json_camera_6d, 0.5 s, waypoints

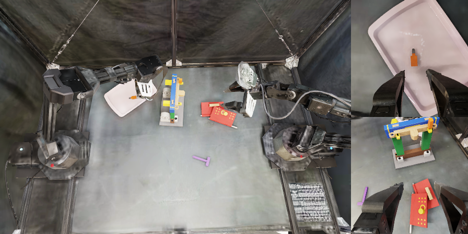R 181 -71 742, -74 2 67, 29 -89 35, 50. L -172 -108 926, -47 39 79, -17 -92 35, 36. Camera 869, 1 -35 -94
{"right": {"position": [0.181, -0.071, 0.742], "rotation": [-0.603, -0.458, -0.653, 0.292, -0.889, 0.354], "gripper": 0.050}, "left": {"position": [-0.172, -0.108, 0.926], "rotation": [-0.866, -0.032, -0.499, -0.168, -0.922, 0.350], "gripper": 0.036}}

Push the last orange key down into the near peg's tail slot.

{"right": {"position": [0.181, -0.071, 0.742], "rotation": [-0.604, -0.458, -0.652, 0.292, -0.889, 0.354], "gripper": 0.050}, "left": {"position": [-0.185, -0.098, 0.943], "rotation": [-0.853, -0.039, -0.521, -0.175, -0.919, 0.354], "gripper": 0.037}}
